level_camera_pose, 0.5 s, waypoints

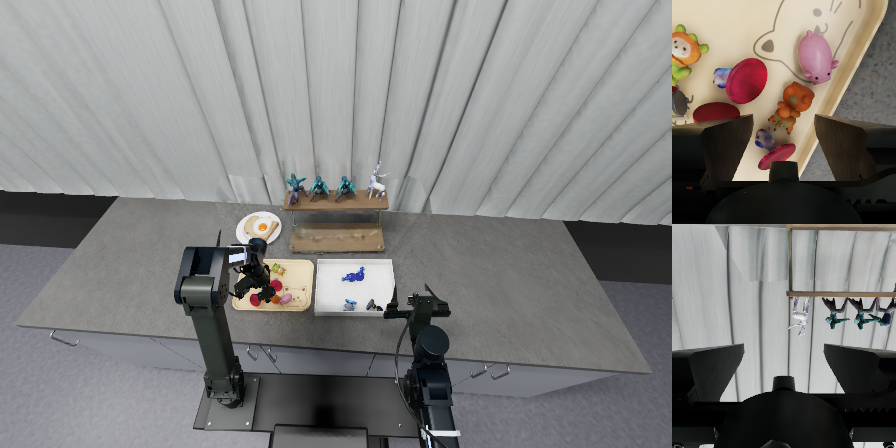R 209 711 347, -1 6 100, -100 1 -1, 84. L -246 914 443, 10 99 1, 36 -3 -93, 52. Camera 987, 0 77 63, 100 0 0
R552678337499506600400501499084 L439729361510599501536497407052

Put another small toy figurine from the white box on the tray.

L474727371519598501524496403047
